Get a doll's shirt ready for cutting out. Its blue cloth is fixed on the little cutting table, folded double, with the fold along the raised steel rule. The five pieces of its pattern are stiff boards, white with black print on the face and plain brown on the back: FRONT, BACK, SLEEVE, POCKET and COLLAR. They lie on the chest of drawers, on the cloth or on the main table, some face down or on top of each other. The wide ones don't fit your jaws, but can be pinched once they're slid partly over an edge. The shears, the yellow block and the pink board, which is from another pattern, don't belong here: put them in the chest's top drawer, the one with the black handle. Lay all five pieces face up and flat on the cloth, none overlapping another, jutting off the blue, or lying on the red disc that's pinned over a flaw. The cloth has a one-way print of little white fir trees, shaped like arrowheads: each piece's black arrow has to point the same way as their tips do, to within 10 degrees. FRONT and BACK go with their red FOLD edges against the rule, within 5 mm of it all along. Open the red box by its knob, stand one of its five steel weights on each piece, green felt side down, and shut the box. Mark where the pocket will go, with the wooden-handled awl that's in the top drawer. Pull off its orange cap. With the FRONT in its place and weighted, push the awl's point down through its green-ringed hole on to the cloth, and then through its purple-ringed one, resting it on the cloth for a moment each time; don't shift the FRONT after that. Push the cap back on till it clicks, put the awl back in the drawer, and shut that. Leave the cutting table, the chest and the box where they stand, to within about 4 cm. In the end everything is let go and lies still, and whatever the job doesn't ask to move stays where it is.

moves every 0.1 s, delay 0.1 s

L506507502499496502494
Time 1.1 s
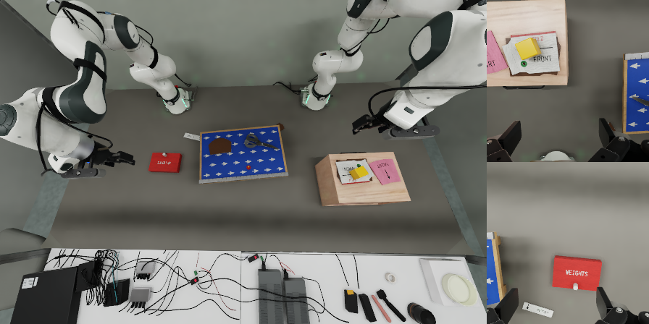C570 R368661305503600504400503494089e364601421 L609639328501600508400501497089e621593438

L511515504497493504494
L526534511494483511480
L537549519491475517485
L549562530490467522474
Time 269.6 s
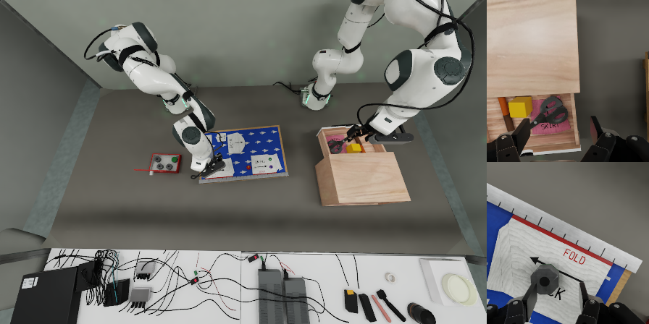C570 R447718320501600497414500450053e380609414 L618666333499600500400499500072e625591454

R396501534494520501500
R398510536494520500500
R402514536494519499500
R406517534494519499500
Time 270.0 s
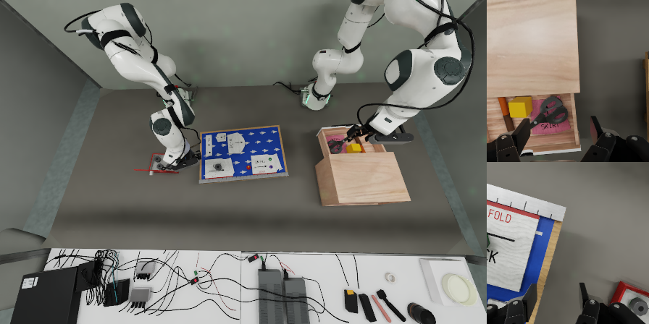C570 R417718325500600492406497466053e371599427 L618666333499600500400499500072e625591454

R408519533494518498500
R411524531494518498500
R414529529494518497500
R421536526494517497500
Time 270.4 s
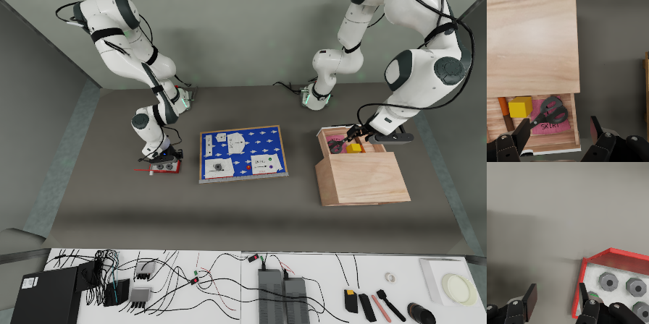C570 R388726332499599486401497484053e364596436 L618666333499600500400499500072e625591454

R427541523494516497500
R449546515496512498500
R468550506497508498500
R488548497499503499500
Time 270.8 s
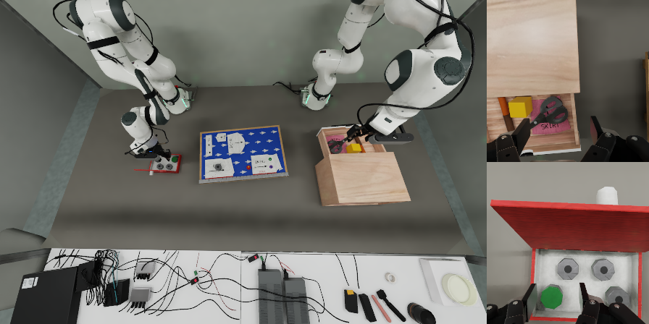C570 R365738338499598480400499501053e361596436 L618666333499600500400499500072e625591454

R498546491
R502537490
R503527489
R502515490
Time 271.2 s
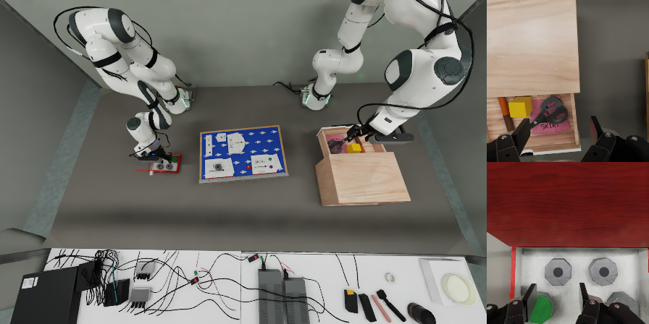C570 R363751339500598479400500503053e360600425 L618666333499600500400499500072e625591454

R502507491
R502502493
R503501494
R503501496
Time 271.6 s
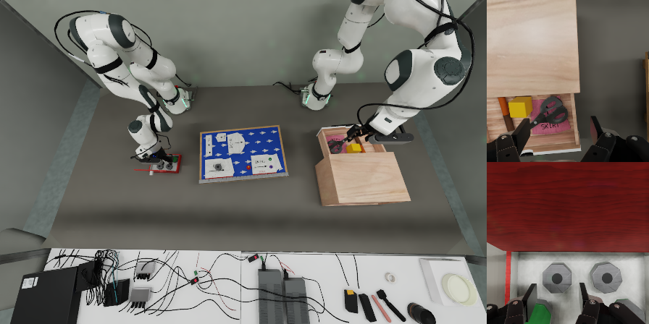C570 R363753337500598479400500503053e360601421 L618666333499600500400499500072e625591454

R503501496
R503501497
R502502497
R502502499
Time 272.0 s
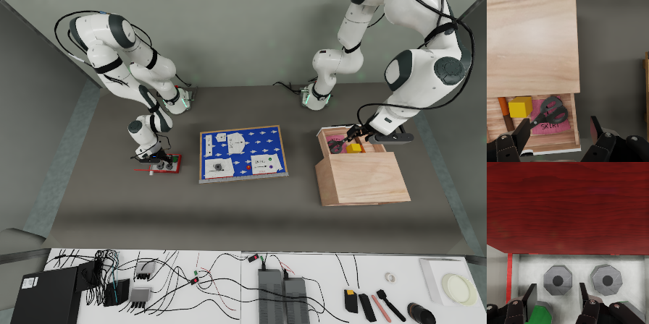C570 R363753336500598479400500502053e360601421 L618666333499600500400499500072e625591454

R501502500
hold
hold
hold
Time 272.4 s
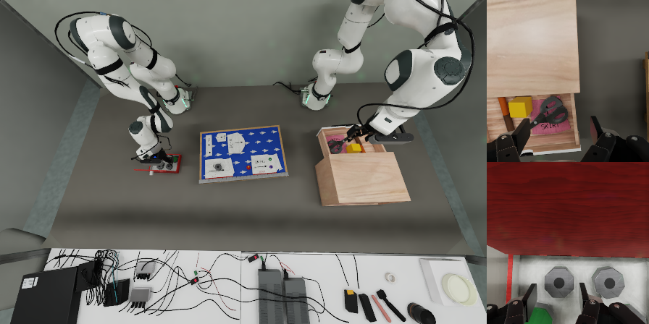C570 R364754336499598479400500501053e361602420 L618666333499600500400499500072e625591454

hold
R500501500
R500504500
R500507499
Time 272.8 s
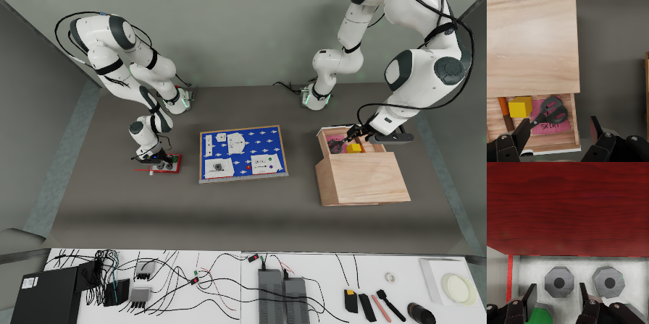C570 R364754336499598479400500502053e361602420 L618666333499600500400499500072e625591454

R500509498
R500510497
R500511496
R500511495
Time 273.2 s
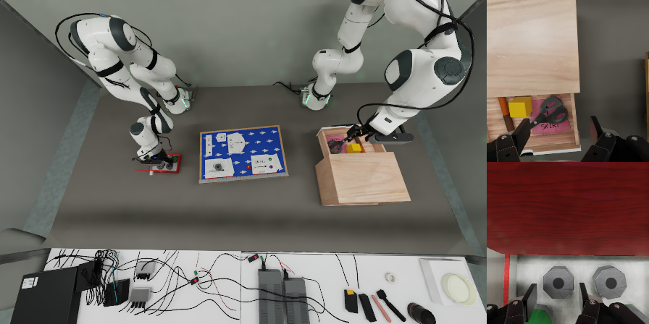C570 R363756336499598481400500502053e361603418 L618666333499600500400499500072e625591454

R499512495
R500509496
R500505496
R500502497
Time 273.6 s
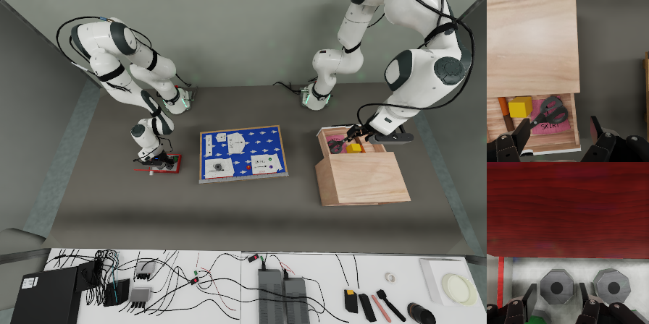C570 R363759336499598481400500502053e361604416 L618666333499600500400499500072e625591454

R501500497
R501500498
R500500498
hold
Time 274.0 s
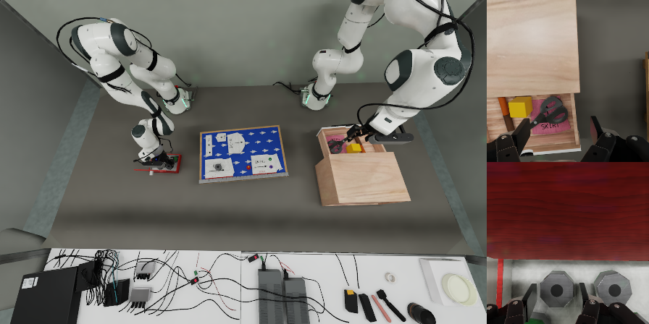C570 R363759335499598480400500502053e361605415 L618666333499600500400499500072e625591454

hold
hold
hold
hold
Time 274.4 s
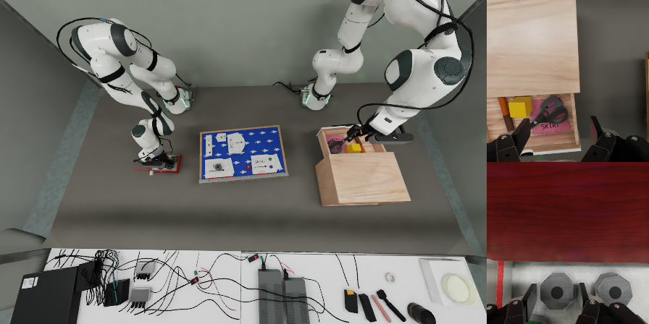C570 R363759335499598480400500502053e361605415 L618666333499600500400499500072e625591454

hold
R500499501500500500460
R500499501500500500460
R500499501500500500460
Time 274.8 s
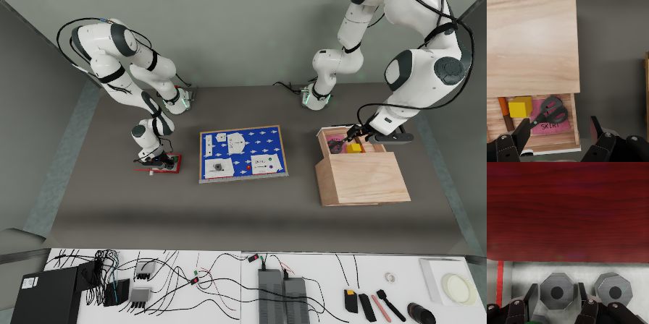C570 R363759335499598480400500502044e361605415 L618666333499600500400499500072e625591454

R500499501500500500461
R500499501500500500461
R500499501500500500461
R500492503
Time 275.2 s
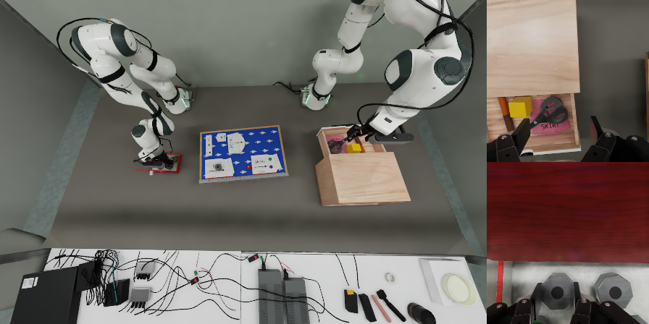C570 R363759335499598479400500502039e361605415 L618666333499600500400499500072e625591454

R500486504
R500472506
R500458507
R510438510501498500490
R521422512501496500490
R538413516501492500490
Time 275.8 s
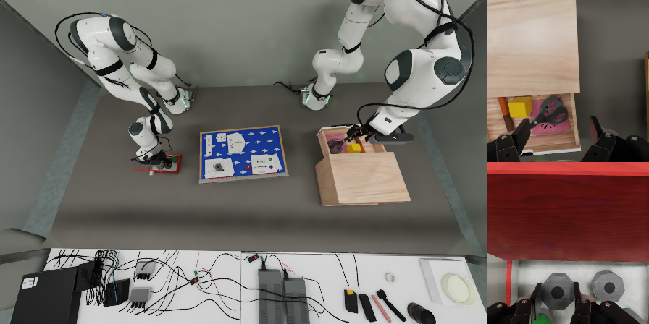C570 R364752335499598480400499501039e361601422 L618666333499600500400499500072e625591454

R550410520500490499490
R564418525500489499490
R573427528500489498490
R580441529501490498490
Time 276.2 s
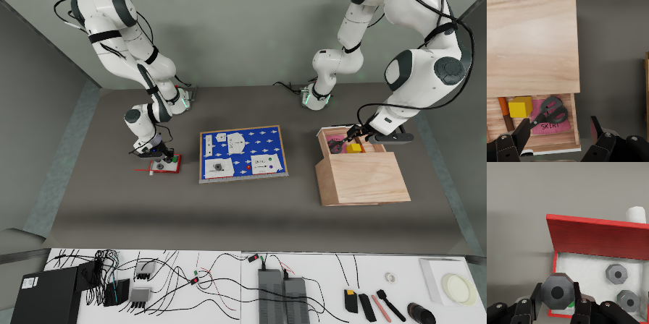C570 R378729337500598480400498492039e362594442 L618666333499600500400499500072e625591454

R584451528501491498490
R587460526501492498490
R590464524501492498490
R592468522502493498490
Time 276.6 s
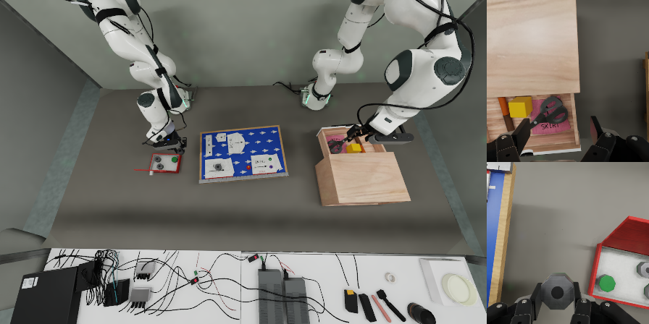C570 R403716345502598479402498481039e364593455 L618666333499600500400499500072e625591454

R593471522502493498490
R594475521502493498490
R596480520503492498490
R597489519503492499490
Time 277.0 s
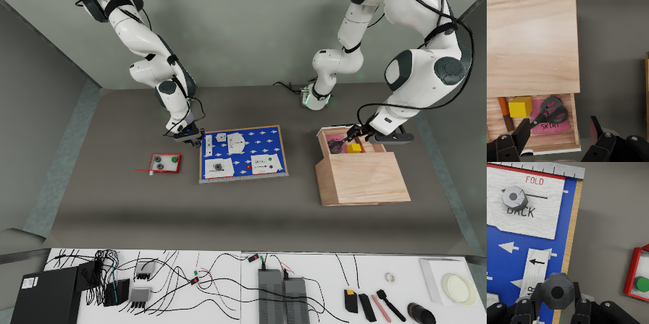C570 R429708352504597478404498473039e367593456 L618666333499600500400499500072e625591454

R598495517503491499490
R598505514503489500490
R597512514503488500490
R586522511503488500490
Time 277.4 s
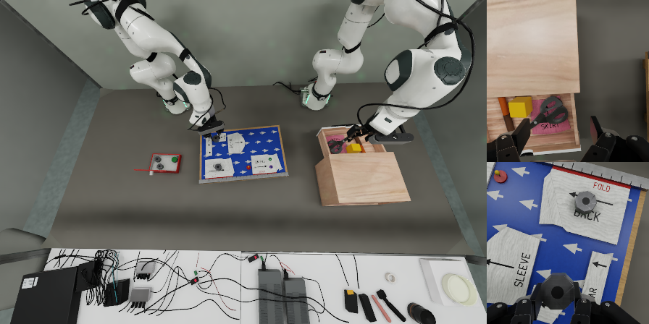C570 R456707360507597478407499463039e373594449 L618666333499600500400499500072e625591454

R576530508503488500490
R552531503503492500490
R534529498502495499490
R520521495
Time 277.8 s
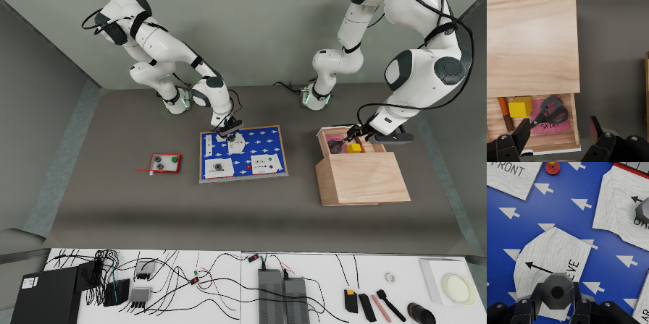C570 R475717364509598481412499453039e380598436 L618666333499600500400499500072e625591454

R512513494
R509506495
R508503495
R508499496
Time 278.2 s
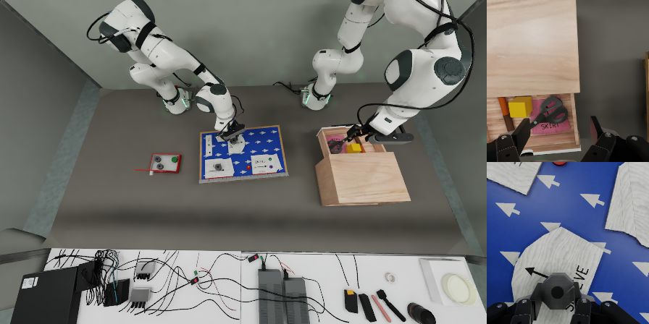C570 R477723364509598482412500452039e383601430 L618666333499600500400499500072e625591454

R508497497
R508496497
R508495497
R508495497
R507496497
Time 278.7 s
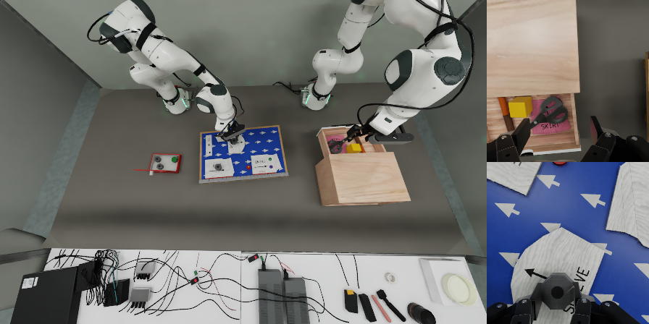C570 R477724363509598482412500452039e383601430 L618666333499600500400499500072e625591454

R506497498
R503499498
hold
hold
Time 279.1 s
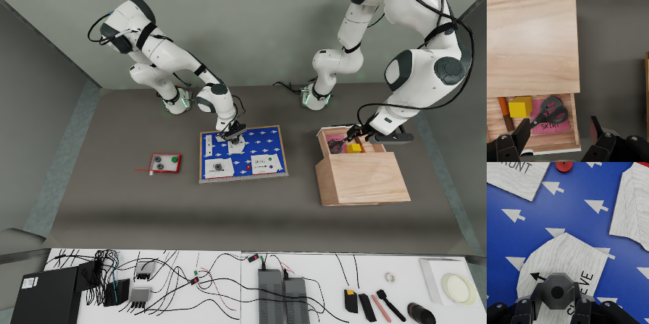C570 R479723363511598482412500452039e384601430 L618666333499600500400499500072e625591454

hold
hold
hold
hold
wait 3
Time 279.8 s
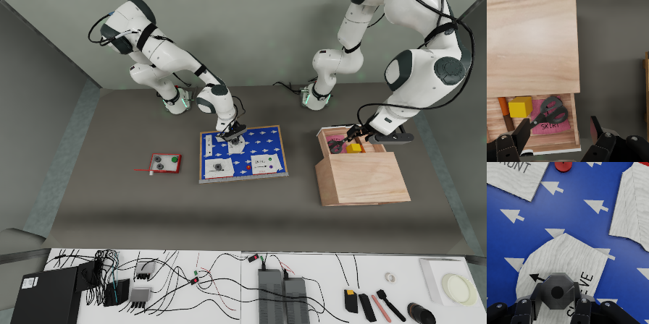C570 R479723362510598482412500452039e384602429 L618666333499600500400499500072e625591454

hold
R500502501
R500505501
R500508501
R500510501
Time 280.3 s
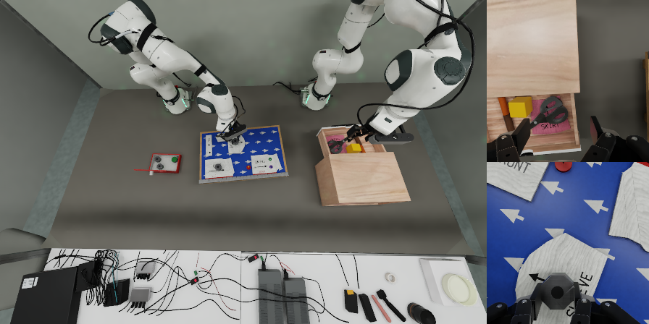C570 R479723362510598482412500452039e384602429 L618666333499600500400499500072e625591454

R500511501
R500510500
R501508500
R501505500
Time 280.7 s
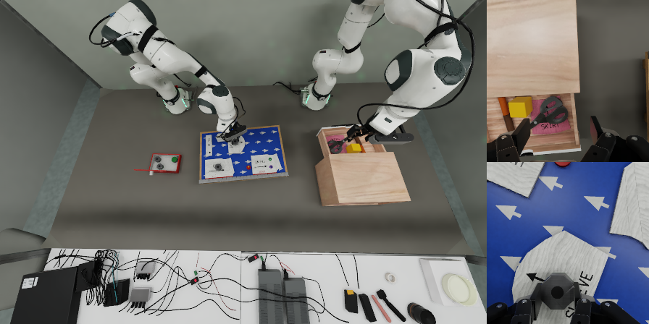C570 R478725363509598482412499452039e384602428 L618666333499600500400499500072e625591454

R502504499500500499514
R503503499500500499514
R503503499500500499514
R502503500500500498507
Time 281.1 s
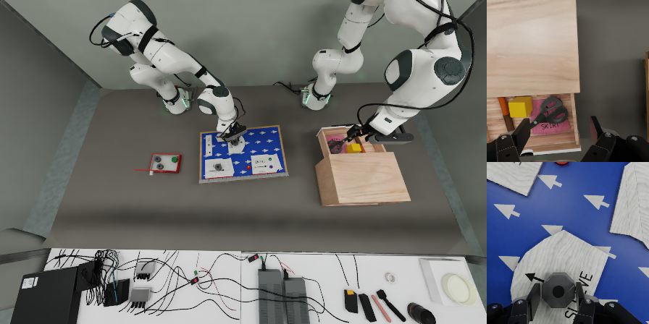C570 R478726363509598482412499452049e384602428 L618666333499600500400499500072e625591454

R502496500
R500489501
R485472499501494501500
R471455498501487503500
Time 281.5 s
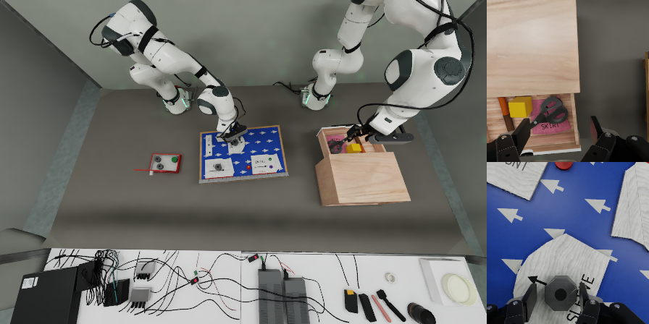C570 R480725362510598481413500452053e384602429 L618666333499600500400499500072e625591454

R443458495501474506500
R420467494501465509500
R403484495501461510500
R394498498502461510500
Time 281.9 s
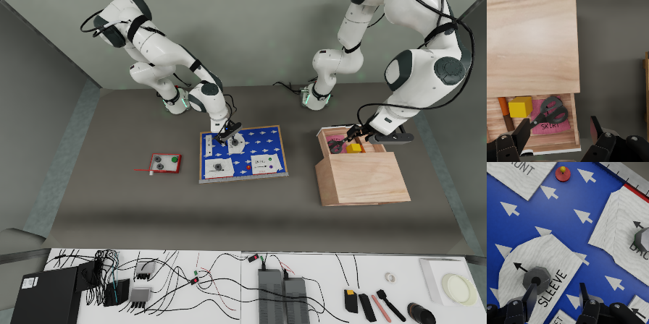C570 R468715357510598484427496431053e378598435 L618666333499600500400499500072e625591454

R394506499502463509505
R396508500503464507505
R399509500503465506506
R402510500503465505500
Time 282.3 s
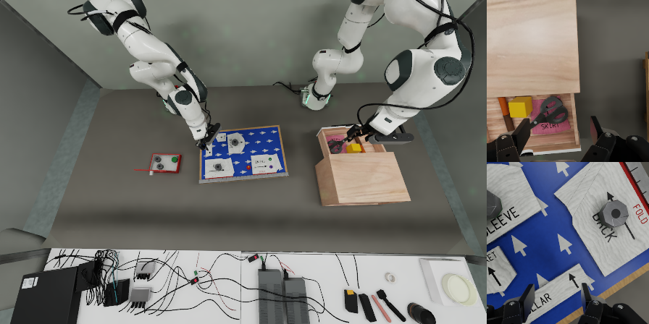C570 R438717352506599488459492409058e372595443 L618666333499600500400499500072e625591454

R405513500503466504500
R407515500503466504500
R410518500503465503500
R412521499503465502500
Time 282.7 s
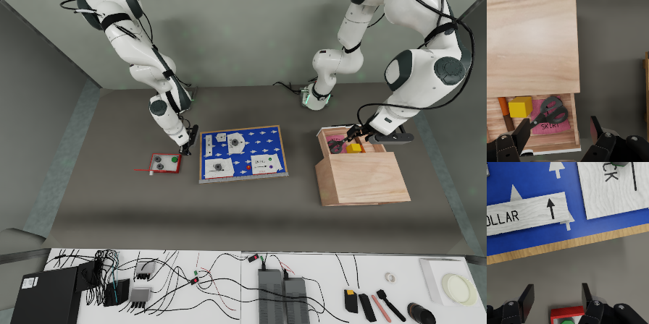C570 R409722348502600493494493400059e367594446 L618666333499600500400499500072e625591454

R415526498503463501500
R417531497504461501500
R424539496504462502500
R430546494504463502500
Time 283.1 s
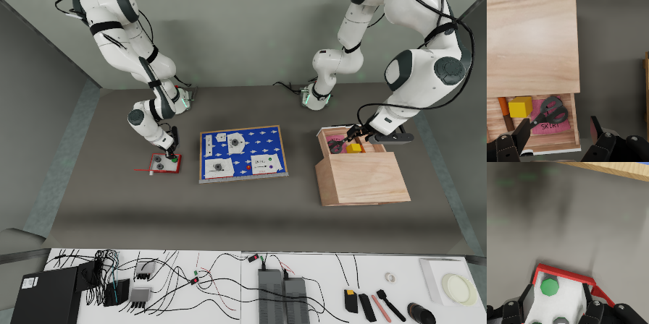C570 R383729345501600497531496405059e363594443 L618666333499600500400499500072e625591454

R451554496503472502500
R469558498503480501500
R486552500502488500500
R496544501502493500500
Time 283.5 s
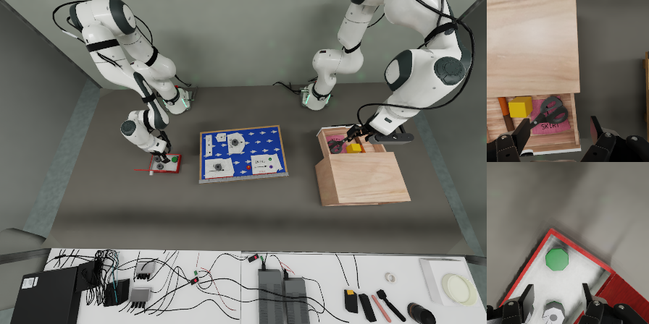C570 R367743344500600499554499416059e361597432 L618666333499600500400499500072e625591454

R498531500501495499500
R498521499501496499500
R498511499501497499500
R497505500
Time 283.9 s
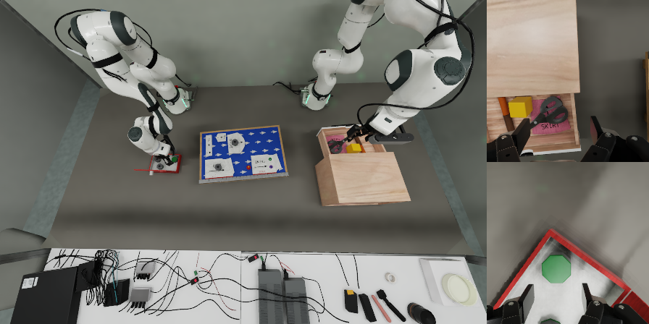C570 R367753344499600500557500418059e362601423 L618666333499600500400499500072e625591454

R497502501
R497501502
R497501502
R497501502
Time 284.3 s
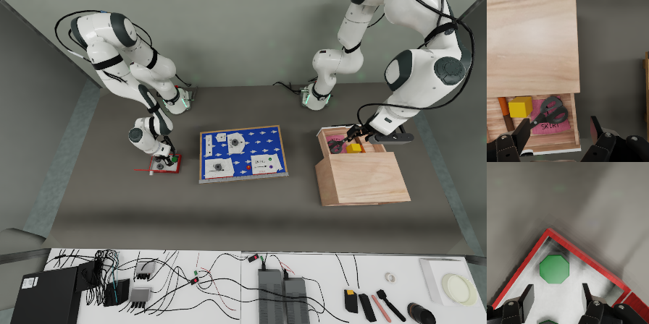C570 R367754343499600500557501418059e362601422 L618666333499600500400499500072e625591454

R498501502
R499501503
R501501503
R502501503
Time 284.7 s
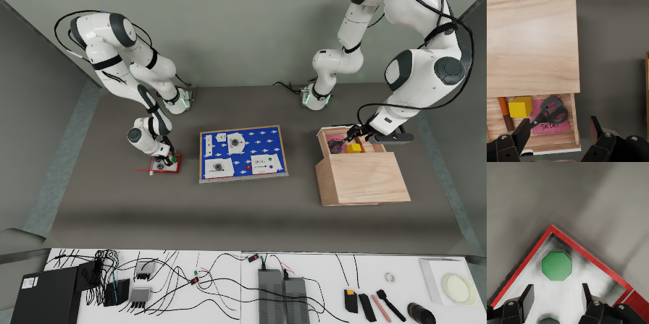C570 R366754343500600500558500419059e361601422 L618666333499600500400499500072e625591454

R502500502
R502500502
R501500502
hold
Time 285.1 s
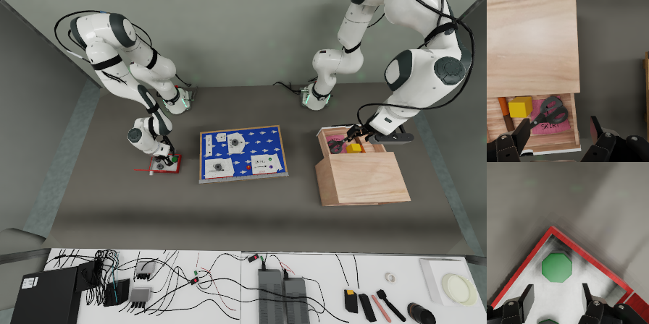C570 R366754344500600501559501419059e361601422 L618666333499600500400499500072e625591454

hold
hold
hold
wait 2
R500501500499499500500
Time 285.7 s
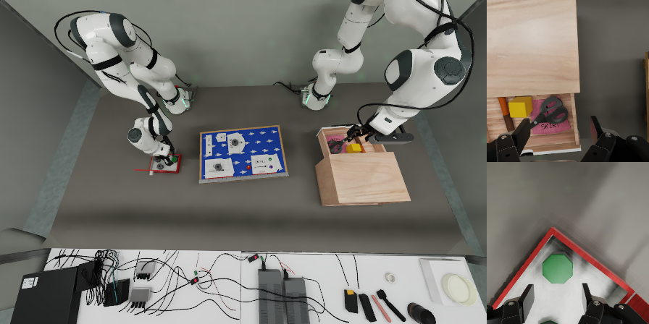C570 R366754344500600501558501419059e361601422 L618666333499600500400499500072e625591454

R500504499499498500500
R500507499
R500509498
R501511498
